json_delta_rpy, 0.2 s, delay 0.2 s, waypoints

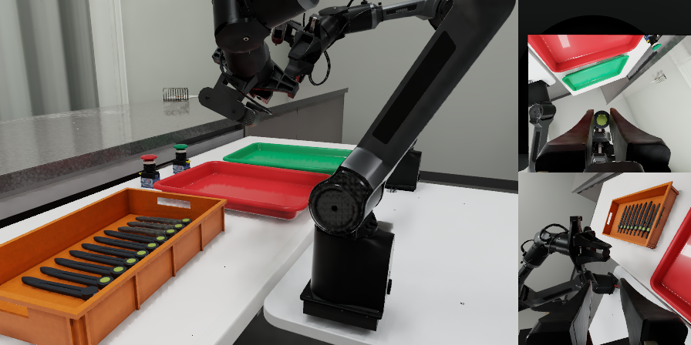R 186 -34 283, 9 91 -40, 36 -40 -84, 31. L 201 86 236, 22 -83 -51, 93 2 37, 20. Camera -89 745 293, 39 -88 -27, -91 -41 0

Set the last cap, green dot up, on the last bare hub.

{"right": {"position": {"x": 13.0, "y": -14.2, "z": -26.4}, "rotation": {"roll": -10.1, "pitch": -1.1, "yaw": -1.3}}, "left": {"position": {"x": 22.0, "y": 40.9, "z": -39.6}, "rotation": {"roll": 13.8, "pitch": 0.8, "yaw": 0.6}, "grip": 0.15}}
